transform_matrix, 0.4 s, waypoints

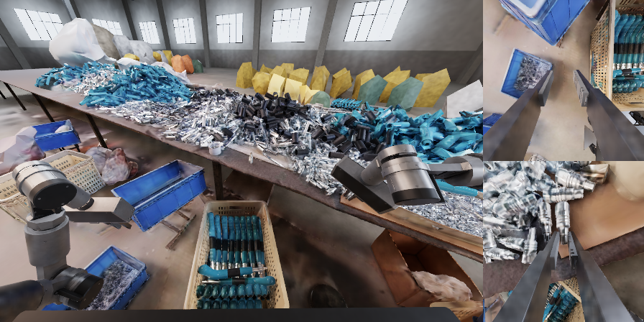R 534 -381 24, 46 -28 -84, -79 -56 -24, 11. L 474 394 -54, 28 0 -96, 0 -100 0, 28. Base. Camera 137 0 441, 83 -1 -56, -1 -100 1
right matrix: 0.407 -0.789 0.460 0.534 -0.775 -0.565 -0.283 -0.381 0.483 -0.242 -0.841 0.024; gripper: 0.011
left matrix: 0.959 -0.004 0.284 0.474 -0.004 -1.000 -0.001 0.394 0.284 0.000 -0.959 -0.054; gripper: 0.028
base: 0.000 0.000 0.000

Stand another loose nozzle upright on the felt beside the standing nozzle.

right matrix: 0.414 -0.787 0.458 0.534 -0.774 -0.569 -0.278 -0.378 0.479 -0.240 -0.844 0.042; gripper: 0.000
left matrix: 0.958 -0.005 0.285 0.474 -0.005 -1.000 -0.003 0.394 0.285 0.001 -0.958 -0.054
